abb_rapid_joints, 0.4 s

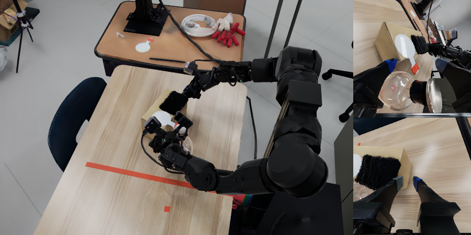R joints 4 45 -11 58 58 17 -18, 334 -348 87, 73 9 -68, -9 -97 -22, 21. L joints -44 7 67 26 -78 -31 17, 345 -165 127, 24 -89 -37, -57 -44 69, 92. Camera 161 551 1076, 14 -61 -78, -98 -22 0
T_ROB_R: MoveAbsJ [3.7,45.1,-11.5,57.7,58.5,16.6,-18.0], vmax, fine, tool0;
T_ROB_R: g_MoveTo 21.5;
T_ROB_L: MoveAbsJ [-44.3,7.1,67.2,25.8,-78.3,-30.8,17.4], vmax, fine, tool0;
T_ROB_L: g_MoveTo 91.8;

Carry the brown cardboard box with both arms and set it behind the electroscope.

T_ROB_R: MoveAbsJ [1.9,48.6,-8.1,70.5,64.9,15.1,-25.7], vmax, fine, tool0;
T_ROB_R: g_MoveTo 23.5;
T_ROB_L: MoveAbsJ [-44.1,3.9,60.2,44.4,-78.2,-24.3,26.9], vmax, fine, tool0;
